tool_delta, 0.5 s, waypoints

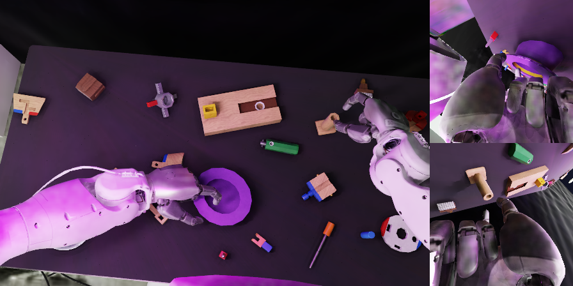R 306 843 291, -41 87 28, -57 -1 -82, 34, tips -48 -74 199, -45 -117 200, -24 -78 97, -4 -79 90, 16 -86 80. L -22 886 70, 50 76 -41, 63 0 78, 42, tips -46 76 196, -46 128 197, -24 82 99, -5 83 92, 16 87 82. Camera 953, 0 97 26, 100 0 0

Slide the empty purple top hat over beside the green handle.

R500500500500500500503t500499500i500501500 L505500514500500500499
